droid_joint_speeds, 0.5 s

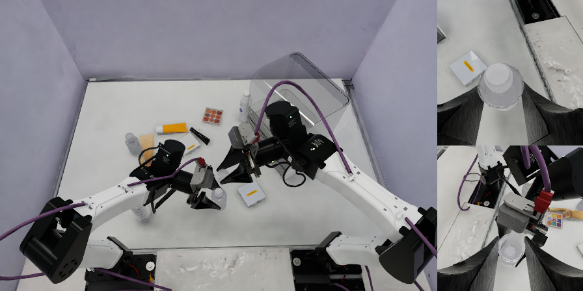R joints 39 73 67 -26 -63 -30, 163 4 296, -23 94 -26, 97 25 1, 31. L joints -37 76 37 3 64 33, 158 9 146, -25 -93 -26, -97 26 0, 45. Camera -154 24 951, 52 -2 -85, -2 -100 1

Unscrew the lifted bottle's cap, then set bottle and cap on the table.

[0.00, 0.00, 0.00, -0.01, 0.01, 0.00, 1.00, 0.00, 0.00, 0.00, 0.00, 0.00, 0.00, 1.00]
